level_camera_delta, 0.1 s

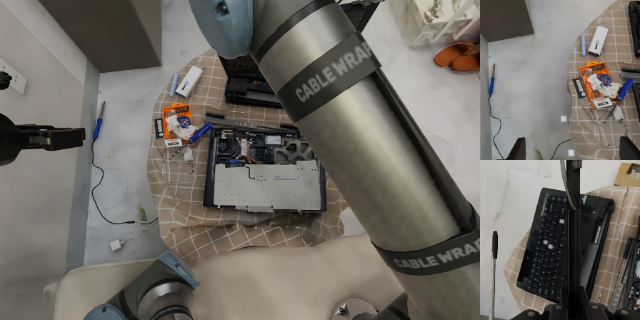R 86 391 431, 9 95 29, 11 28 -96, 13. L -338 406 194, 3 87 49, 100 2 -10, 87. Camera 728, -3 95 32, 100 4 0

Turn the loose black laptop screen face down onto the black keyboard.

R498531502530534508487
